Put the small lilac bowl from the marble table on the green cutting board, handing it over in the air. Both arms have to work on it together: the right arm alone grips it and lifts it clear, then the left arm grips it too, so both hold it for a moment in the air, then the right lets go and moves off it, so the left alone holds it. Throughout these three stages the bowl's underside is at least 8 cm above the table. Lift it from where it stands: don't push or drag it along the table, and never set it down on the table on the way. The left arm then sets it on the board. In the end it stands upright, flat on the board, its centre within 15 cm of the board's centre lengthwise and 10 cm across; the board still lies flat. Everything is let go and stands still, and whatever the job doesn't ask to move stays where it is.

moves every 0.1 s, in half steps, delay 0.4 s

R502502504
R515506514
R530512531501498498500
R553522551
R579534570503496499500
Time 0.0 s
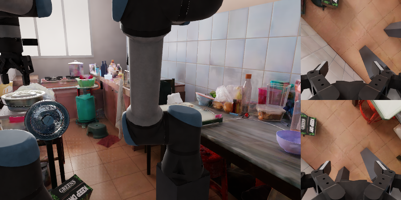C514 R492530487499600503597501476085 L381531428499600501597501476085

R607546585504496498500
R637556597504494498500
R667564602503494495500
R697572600504492493500
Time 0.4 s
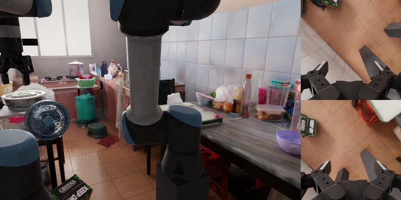C514 R496531492500600504597501476085 L381531428499600501597501476085

R727580591504492493500
R683566563502494494500
R703570550502492494500
R724576532501492491500
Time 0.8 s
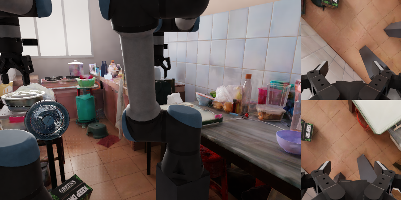C514 R512537504501600506598500479085 L381531428499600501597501476085

R759586514501492491500
R711572504501494491500
R730578481499492490500
R741582457498492489500
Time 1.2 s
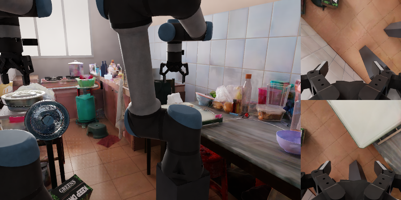C514 R537545513504600508598498482085 L381531428499600501597501476085

R693568458498494492500
R713574435496494491500
R723580408495494490500
R676566418495494492500
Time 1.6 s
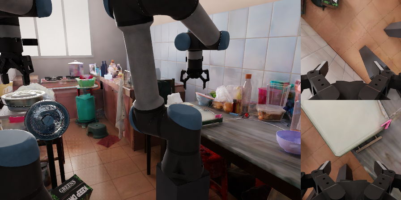C514 R565553513508599509599494485085 L381531428499600501597501476085

R689572393494494491500
R690576370494494491500
R698582342491492492500
R653566368493494493500
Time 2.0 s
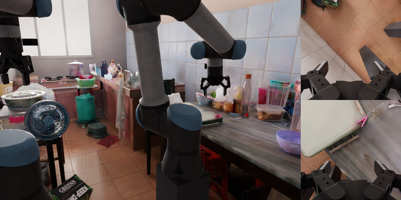C514 R592562506512599509599489488085 L381531428499600501597501476085

R646568354492494495500
R633566345490494494500
R627568332490494494500
R616566327490494494500
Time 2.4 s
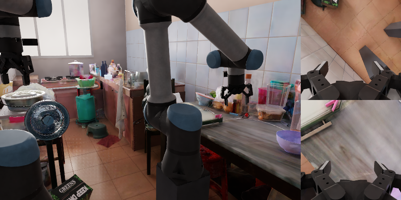C514 R615570491516599507598485491085 L381531428499600501597501476085

R600562333489496495500
R579554351491496496500
R557544377492496497500
R537534409494498498500
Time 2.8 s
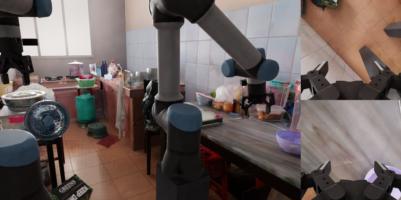C514 R631577473519598503598481494085 L381531428499600501597501476085

R519524441
R508516465
R502512482
R499508490
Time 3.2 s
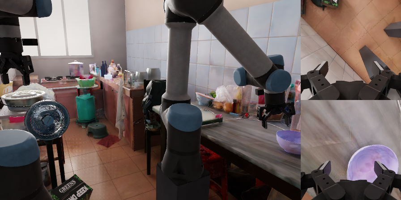C514 R641582456521598500598479496085 L381531428499600501597501476085

R496508495
R495506497
R495506497
R497504498
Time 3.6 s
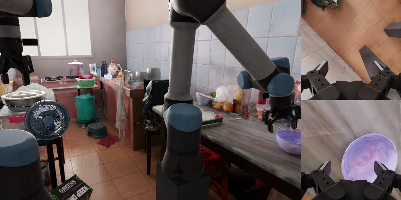C514 R642583452522598499598478496085 L381531428499600501597501476085

hold
hold
hold
hold
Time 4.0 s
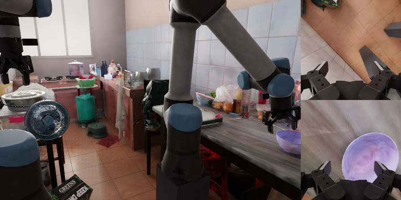C514 R642584452521598499598479496085 L381531428499600501597501476085

hold
R489502498500500500470
R478502493500500500470
R467504488500500500470
R467502488
R477512492500500500460
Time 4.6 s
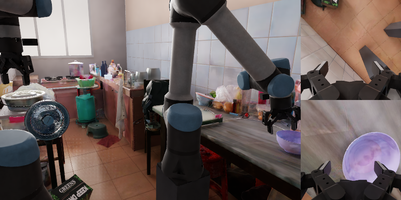C514 R642584452521598499598479496085 L381531428499600501597501476085

R489522495501500498469
R499532497501500498473
R506538499501500498473
R508544498500500500483
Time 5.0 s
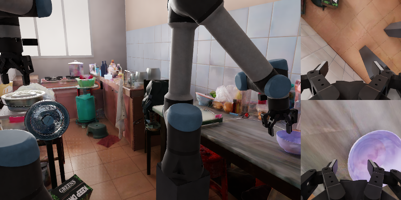C514 R638585450520598499598480496055 L381531428499600501597501476085

R509540501
R507530500
R504518500
R502510501500500500472
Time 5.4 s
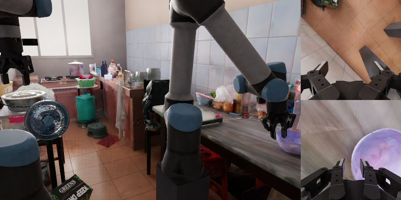C514 R638590450521598499598479496028 L381531428499600501597501476085

R502504501501500498472
R500502500501500498472
hold
R500500500500500500481
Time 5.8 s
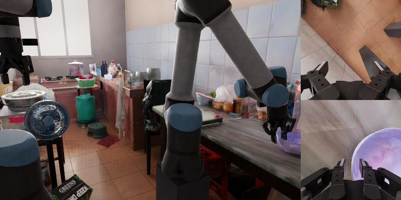C514 R638593450520598499598480496028 L381531428499600501597501476085

R500500500500500500494
R500488500500500500494
R500476500500500500494
R500476500
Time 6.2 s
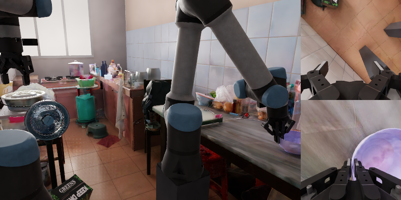C514 R639593450521598499598479496006 L381531428499600501597501476085

R501466503
R501460503
R500452504
R500448507
R499446509
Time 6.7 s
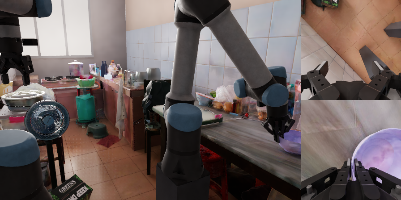C514 R638591450520598499598480496006 L381531428499600501597501476085

R499444509
R497444508
R497444508
R497442508
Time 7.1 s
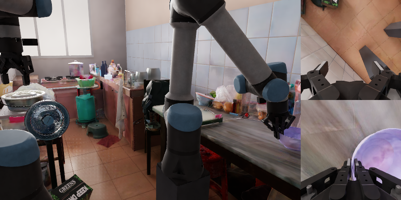C514 R638587450520598499598480496006 L381531428499600501597501476085

R497442508
R497442508
R497442508
R497442508
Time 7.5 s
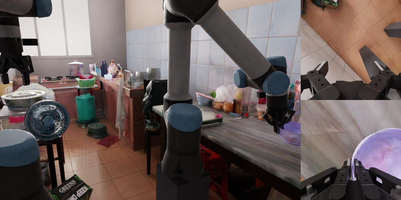C514 R637580451520598499598480496006 L381531428499600501597501476085

R497442508
R498454506
R501466506
R502478504
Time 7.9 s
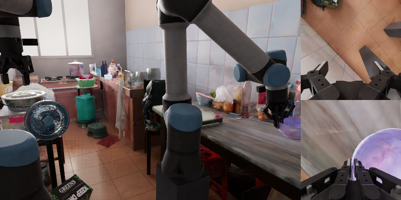C514 R636574452520598499598480496006 L381531428499600501597501476085

R503484502
R503488502
R502490501
R502492501
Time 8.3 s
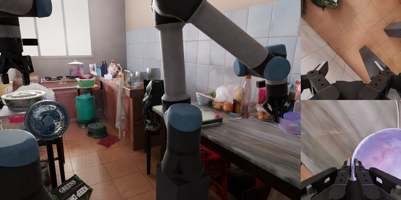C514 R636571453520598499598480496006 L381531428499600501597501476085

R502494501
hold
hold
hold
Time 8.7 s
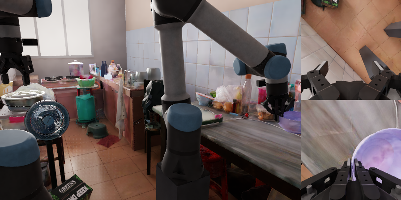C514 R636570453521598499598479496006 L381531428499600501597501476085

hold
hold
R498502511500494500494
R493500541499480502494
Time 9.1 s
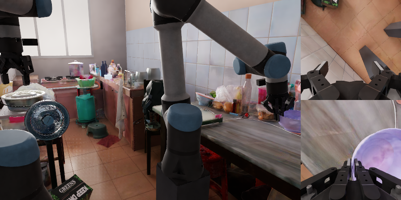C514 R636569453521598499598479496006 L381531428499600501597501476085

R484498587499460502494
R467496645498436503494
R444496702498410503494
R412494752498388503494
R422496707498406503494
R390496731499394502494
R352496750499382502494
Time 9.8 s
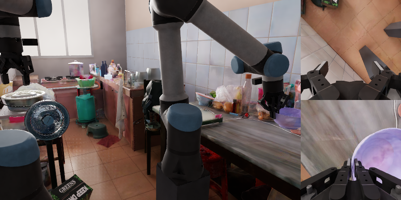C514 R634568464520598502597480514006 L381531428499600501597501476085

R373498701499404502494
R334498722499388502494
R370500662499418502494
R328500680499402502494
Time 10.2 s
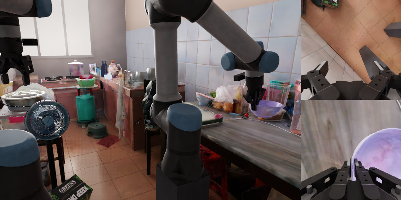C514 R621567496516598511578480560006 L381531428499600501597501476085

R288500690499390502494
R322500652499410502494
R290500653500400500494
R276502642502400501494
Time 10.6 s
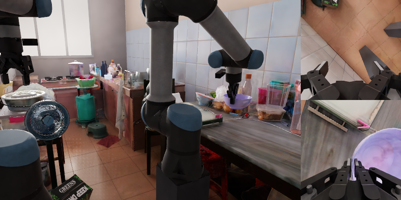C514 R603567519510598516548481586006 L381531428499600501597501476085

R322502607502422501494
R317502597502424501494
R336504578500434500494
R364504560500446500494
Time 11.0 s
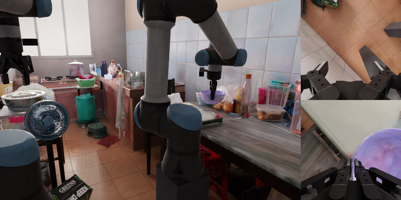C514 R582566537504598519515481597006 L381531428499600501597501476085

R403504540500462500494
R440504523500476500494
R466504512499488502494
R484504506499494502494
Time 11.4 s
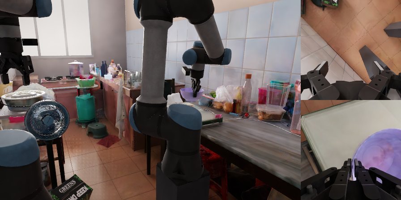C514 R561566548498598520484480597006 L381531428499600501597501476085

R492504502
R497506501
R497504501
R500504500
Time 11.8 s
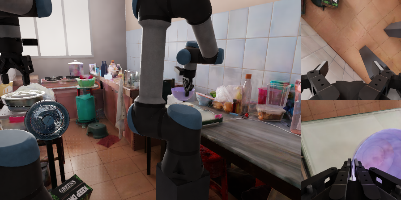C514 R554566551496598520475480595006 L381531428499600501597501476085

hold
hold
hold
hold
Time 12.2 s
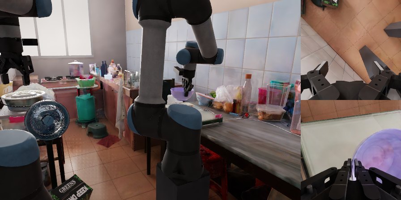C514 R553566551496598519474480595006 L381531428499600501597501476085

hold
L502498508
L509490534503502499500
L520476572507502497500
L534462624512504496500
L553448677517506492500
L576440729521510490500
L567450692518508490500
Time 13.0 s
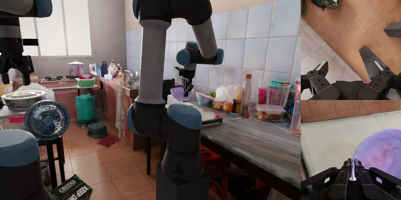C514 R553567551495598519474480595006 L382530430499600501597501475085

L590450726519510489500
L616454760523512486500
L599464713519510489500
L632470753521512485500
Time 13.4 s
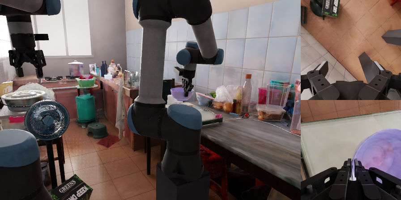C514 R554567551495598519475480595006 L388524451502600507596500473085

L604480690518508487500
L642486731520512484500
L614492678515508488500
L659500723520512484500
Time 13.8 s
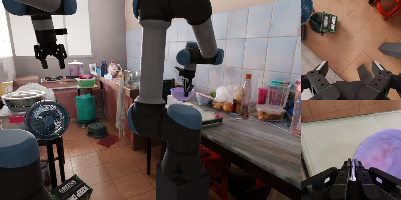C514 R554567551496598519475480595006 L399520477508599515595497469085

L627502672516510486500
L678516716519514481500
L641514666514510485500
L693532702519514481500
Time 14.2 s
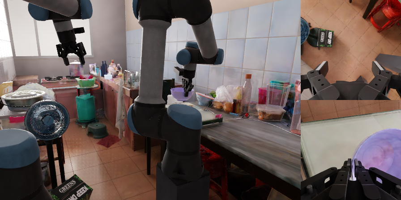C514 R554567551496598519475480595006 L414519502514597521593494464085

L653528655514510485500
L707546685517514480500
L662538640512512484500
L714560663515516481500
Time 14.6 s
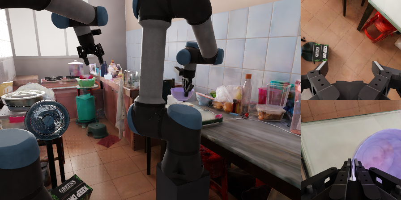C514 R554567551496598519475480595006 L435521527522594527591491459085

L667548621511512486500
L714570637515514481500
L667556602511512486500
L711578612513514480500
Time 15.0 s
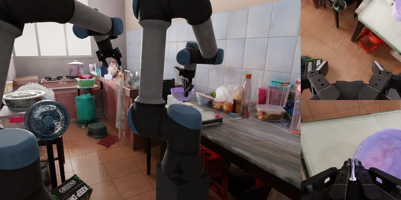C514 R554567551496598519475480595006 L453525544529591531588487454085

L743598610514518478500
L701582586512514481500
L720596579511516479500
L723604564511516479500
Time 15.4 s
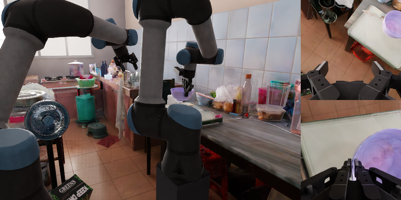C514 R554567551496598519475480595006 L476533559537587534584484449085

L725610554511516479500
L712608540510516480500
L680594527508514484500
L635572515506512487500
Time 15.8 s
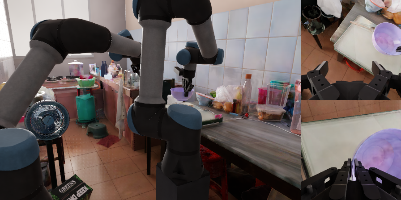C514 R554567551496598519475480595006 L502544570546582535579480443085

L590548508504508491500
L553528503502504494500
L529514502
L516506501
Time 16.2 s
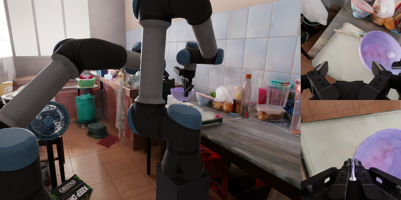C514 R554567551496598519475480595006 L527557575555576535574476437085

L509502501
L506500502
L504500500
hold
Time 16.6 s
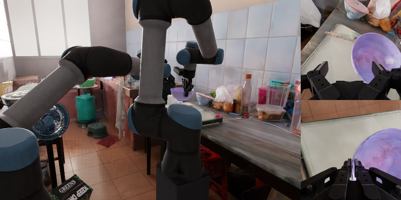C514 R554567551496598519475480595006 L531560575556575534572475436085

hold
hold
hold
hold
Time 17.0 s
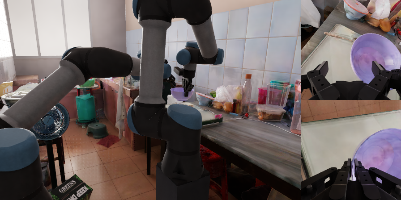C514 R554567551496598519475480595006 L532560575557575534572475436085

L505506503500500500463
L510512506500500500463
L513518509500500500463
L515520510
L515520510500500500475
L515520510500500500490
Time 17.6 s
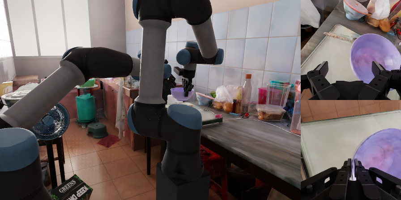C514 R554567551496598519475480595006 L532560575557575534572475436085

L513518509
L512516508499500502480
L510516506499500502480
L510514506499500502480
